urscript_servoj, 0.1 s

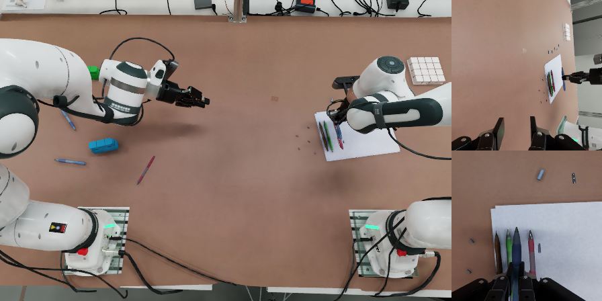R joints -5 2 24 -151 -2 153 15, 401 -383 82, -1 0 -100, 9 -100 -1, 10. L joints -6 17 -19 -132 -87 132 57, 444 133 150, -3 -86 -51, -11 -50 86, 36. Camera -38 56 1038, 32 0 -95, 0 -100 0
servoj([-0.0877, 0.0415, 0.4175, -2.6310, -0.0341, 2.6628, 0.2685]) # right
rq_move(226) # right
servoj([-0.1023, 0.3020, -0.3396, -2.2986, -1.5270, 2.3085, 0.9948]) # left
rq_move(153) # left

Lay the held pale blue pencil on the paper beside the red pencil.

servoj([-0.1331, 0.0291, 0.3740, -2.6987, -0.0298, 2.7281, 0.1436]) # right
rq_move(253) # right
servoj([-0.0804, 0.1634, -0.2968, -2.3905, -1.3707, 2.3412, 0.8919]) # left
